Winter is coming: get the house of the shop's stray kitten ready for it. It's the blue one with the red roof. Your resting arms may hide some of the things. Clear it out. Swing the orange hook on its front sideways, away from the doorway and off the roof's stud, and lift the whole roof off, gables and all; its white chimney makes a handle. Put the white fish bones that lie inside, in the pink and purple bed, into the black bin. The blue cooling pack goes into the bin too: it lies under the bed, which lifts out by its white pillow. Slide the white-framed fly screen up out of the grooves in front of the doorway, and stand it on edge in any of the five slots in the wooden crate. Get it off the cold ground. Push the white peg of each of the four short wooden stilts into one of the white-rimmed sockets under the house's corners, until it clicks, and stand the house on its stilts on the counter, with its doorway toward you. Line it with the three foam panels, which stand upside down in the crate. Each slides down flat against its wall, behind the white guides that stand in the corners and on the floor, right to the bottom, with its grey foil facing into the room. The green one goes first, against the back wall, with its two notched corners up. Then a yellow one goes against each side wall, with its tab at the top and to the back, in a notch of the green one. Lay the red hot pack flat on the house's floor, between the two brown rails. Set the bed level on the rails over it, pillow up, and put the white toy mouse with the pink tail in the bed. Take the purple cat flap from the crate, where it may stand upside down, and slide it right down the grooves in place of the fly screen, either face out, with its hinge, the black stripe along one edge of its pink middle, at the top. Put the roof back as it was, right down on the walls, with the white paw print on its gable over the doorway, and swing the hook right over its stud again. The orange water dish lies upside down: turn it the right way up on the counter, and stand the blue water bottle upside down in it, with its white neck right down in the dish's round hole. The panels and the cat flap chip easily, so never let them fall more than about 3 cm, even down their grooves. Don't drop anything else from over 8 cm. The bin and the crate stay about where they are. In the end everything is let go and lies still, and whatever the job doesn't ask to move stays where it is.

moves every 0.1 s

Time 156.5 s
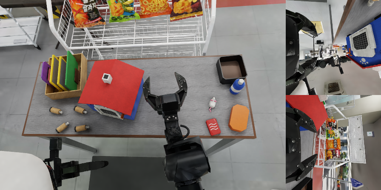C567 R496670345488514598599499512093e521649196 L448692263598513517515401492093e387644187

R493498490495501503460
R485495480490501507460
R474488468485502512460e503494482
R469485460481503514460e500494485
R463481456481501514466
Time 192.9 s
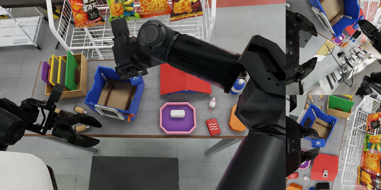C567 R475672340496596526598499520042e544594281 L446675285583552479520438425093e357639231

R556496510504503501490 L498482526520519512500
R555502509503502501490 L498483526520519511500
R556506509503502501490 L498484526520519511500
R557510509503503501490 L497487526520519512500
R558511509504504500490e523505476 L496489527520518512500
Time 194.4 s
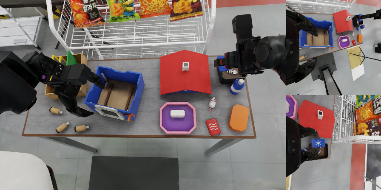C567 R562687357497589545600500507042e571592256 L443667311541591489473500404093e352611269

R542522505502503500490e496514500
R523529502
R508529500
R504526499
R500518499
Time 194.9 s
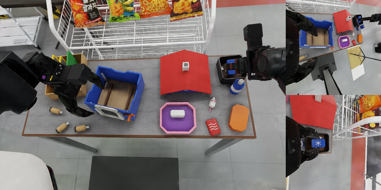C567 R571699359497588547600500505042e568598258 L443667311541591489473500404093e352611269

R500512498
R501505500
hold
R500500500501500500514
R500500500501500500509
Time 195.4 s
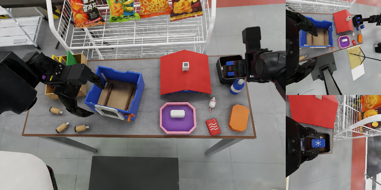C567 R571702358498588547600500505045e567600258 L443667311541591489473500404093e352611269

R500500500500500500507
hold
hold
hold
hold
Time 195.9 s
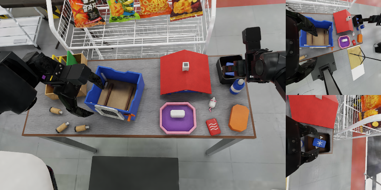C567 R571702358498588547600500505049e568599258 L443667311541591489473500404093e352612269

R500489500 L501505499500500500460
R500478500 L501511498500499500460
R496467501500498499477 L501519498500499500460
R491462500500495497477 L501523498500500500460
R478470497500486493482 L500520498500500500466
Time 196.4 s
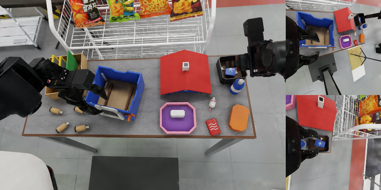C567 R570691357499589545600497508033e570595256 L444673311541591489474500403048e353614267

R468481494500478490493 L500516498499500500476
R458491489499475488500 L500511499500500500488
R458493488498474487500 L500507500
R457493488498473487500 L501503500
R457492488498473487500 L500502500
